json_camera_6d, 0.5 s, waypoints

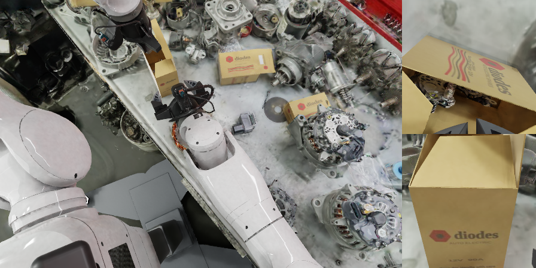R -76 -119 726, -37 -61 70, 90 -41 13, 80. L -143 -223 676, 6 21 98, -72 -67 19, 15. Camera 762, 0 -28 -96
{"right": {"position": [-0.076, -0.119, 0.726], "rotation": [-0.210, -0.683, -0.699, 0.904, -0.408, 0.126], "gripper": 0.080}, "left": {"position": [-0.143, -0.223, 0.676], "rotation": [-0.688, 0.717, -0.113, -0.723, -0.665, 0.185], "gripper": 0.015}}

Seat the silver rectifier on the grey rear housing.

{"right": {"position": [-0.081, -0.124, 0.733], "rotation": [-0.211, -0.683, -0.700, 0.905, -0.408, 0.125], "gripper": 0.080}, "left": {"position": [-0.139, -0.224, 0.679], "rotation": [-0.805, 0.588, -0.073, -0.588, -0.777, 0.224], "gripper": 0.016}}
